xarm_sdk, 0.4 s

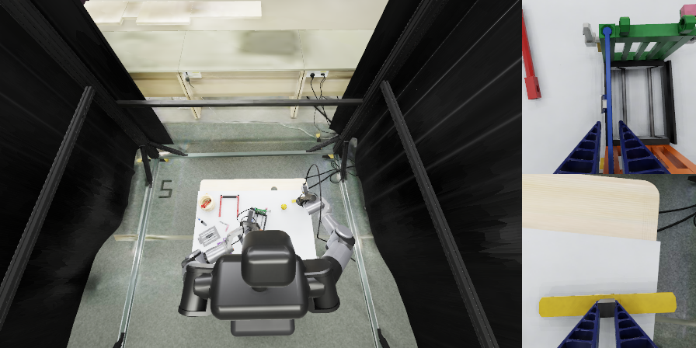R 486 -310 38, 49 7 -87, 14 -99 0, 16. L 320 44 77, 50 -11 -86, -21 -98 0, 20. Camera 40 -1 1440, 42 -1 -91, -2 -100 1
right.set_servo_cartesian([486.2, -310.1, 38.3, -179.9, -29.7, 8.3])
right.set_gripper_position(130)
left.set_servo_cartesian([320.3, 43.8, 76.6, 179.9, -30.5, -12.1])
left.set_gripper_position(167)

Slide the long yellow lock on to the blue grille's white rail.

right.set_servo_cartesian([471.4, -295.8, 77.1, -172.0, -31.3, 1.8])
right.set_gripper_position(0)
left.set_servo_cartesian([303.9, 39.5, 121.7, 176.4, -30.5, -10.2])
left.set_gripper_position(168)
